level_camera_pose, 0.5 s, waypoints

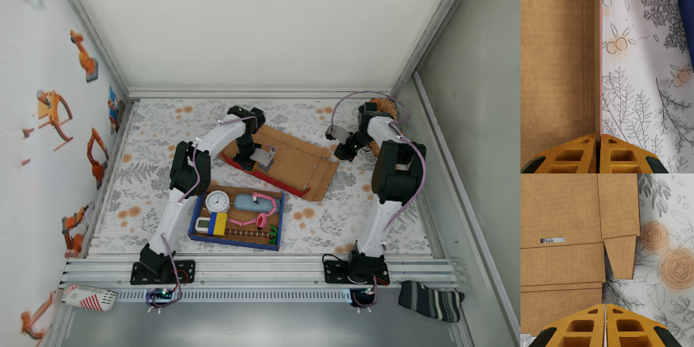R 291 883 593, -36 92 15, 53 7 85, 0. L -29 908 545, 17 96 -22, -46 -12 -88, 2. Camera 946, 0 87 50, 100 0 0
R573721398464592515553507585000 L493727386517596478454488412002

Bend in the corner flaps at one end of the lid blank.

R577722405454588508516499599000 L493727386517596478454488412000
